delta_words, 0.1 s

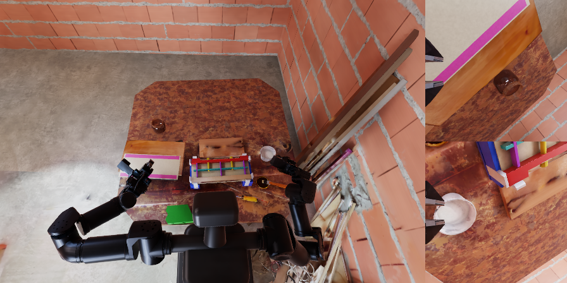R 349 1156 538, -28 69 67, 44 -53 72, 17. L -359 1155 518, 4 60 80, 69 -60 41, 24. Camera 1328, -1 87 50, 100 1 0

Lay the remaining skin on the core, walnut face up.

R right 0 open 1 L right 5 down 3 near 14 tipaway 3 ccw 4 tipright 3 open 1
